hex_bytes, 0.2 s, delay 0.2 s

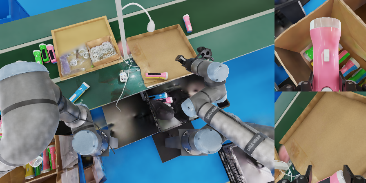R 255 729 466, -24 74 63, 78 53 -32, 55. L -618 814 -61, 31 95 -1, -34 10 -94, 41. Camera 954, -1 94 35, 100 1 0

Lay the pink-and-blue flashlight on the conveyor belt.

8008008008008008005E680C7F77FD800800800FE7
